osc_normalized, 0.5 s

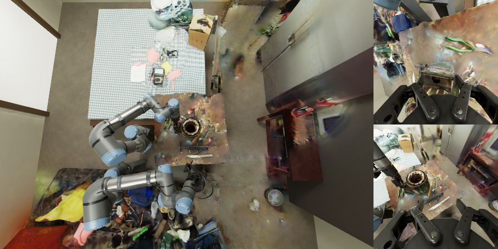R 595 156 423, 9 61 -78, 99 -14 0, 87. L 330 381 167, 12 -36 -93, -31 87 -38, 84. Camera 480 245 1391, -5 14 -99, 94 35 0

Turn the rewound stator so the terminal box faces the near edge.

[0.000, 0.000, 0.000, 0.000, 0.000, 0.000, -1.00, -0.034, 0.018, 0.184, 0.000, 0.000, 0.000, -0.89]
